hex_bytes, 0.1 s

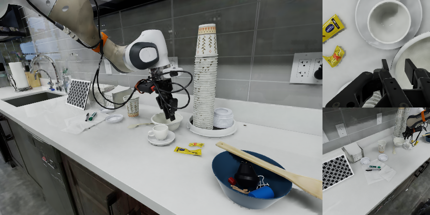R 20 273 659, 15 99 -2, -51 10 86, 30. Camera 361, -2 33 94, 100 6 0

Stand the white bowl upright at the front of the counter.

8028897D782C7E771EA7E
